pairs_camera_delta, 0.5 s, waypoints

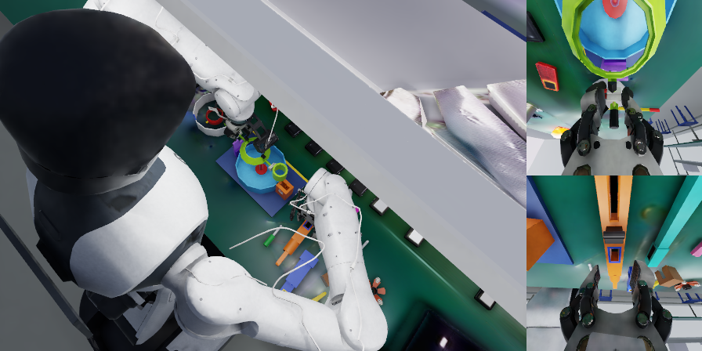R 139 152 1092, -8 45 89, 78 59 -23, 56. L -78 -132 1109, -7 28 96, -72 65 -24, 25. Camera 1131, 0 -35 -94

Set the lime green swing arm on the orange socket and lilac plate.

R: position x=+0 y=+0 z=+0 rotation rx=+0.0 ry=+0.0 rz=-0.1 grip=-1 | L: position x=+15 y=+20 z=+20 rotation rx=+0.1 ry=+0.0 rz=+0.0 grip=-25
